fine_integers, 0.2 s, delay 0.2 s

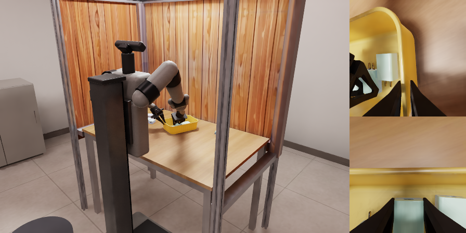R 539 170 28, 19 49 -85, 93 -36 0, 34. L 430 188 60, 23 -56 -80, -80 36 -48, 11. Camera -803 -944 719, 72 60 -34, 64 -77 0
53923,16965,2839,-22799,-15568,-6348,3390,43010,18817,6001,14347,-25257,9676,1053

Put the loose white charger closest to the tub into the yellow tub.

53932,17048,2215,-22843,-15529,-6331,0,43010,18817,6001,14341,-25251,9697,573
